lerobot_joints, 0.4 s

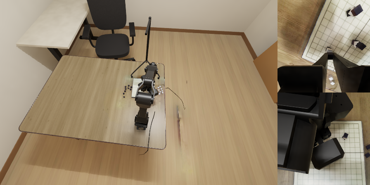R joints -8 93 61 -57 0 -126, 272 -37 57, 0 0 -100, 88 47 0, 8. Camera -199 3 865, 48 4 -88, 9 -100 0
{"j1.pos": -7.7, "j2.pos": 93.1, "j3.pos": 60.6, "j4.pos": -57.5, "j5.pos": -0.1, "j6.pos": -125.6, "grip.pos": 9}

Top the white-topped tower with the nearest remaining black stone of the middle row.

{"j1.pos": -7.5, "j2.pos": 93.6, "j3.pos": 59.4, "j4.pos": -55.9, "j5.pos": -0.1, "j6.pos": -125.4, "grip.pos": 4}
